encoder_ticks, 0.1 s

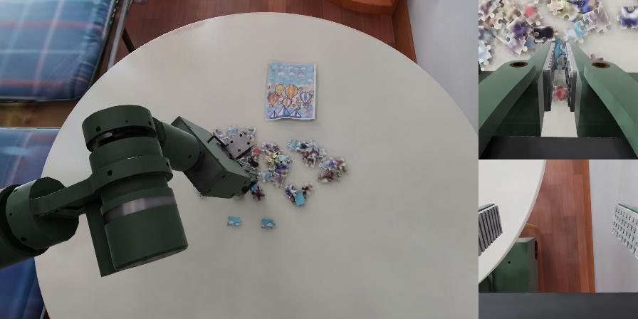R joints 123 -86 73 134 15 -146 -151, 321 -433 131, 32 1 -95, -2 -100 -2, 85. L joints -125 -108 153 -73 -14 84 -23, 513 1 32, 30 -23 -92, -69 -72 -4, 8. Camera 279 -48 604, 41 10 -91, 12 -99 -6
3448,1068,2881,3571,2221,391,333,85,620,821,3788,1217,1892,3008,1786,8

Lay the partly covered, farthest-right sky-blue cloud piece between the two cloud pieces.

3448,1068,2881,3571,2221,391,333,85,579,861,3821,1210,1767,2976,1930,6
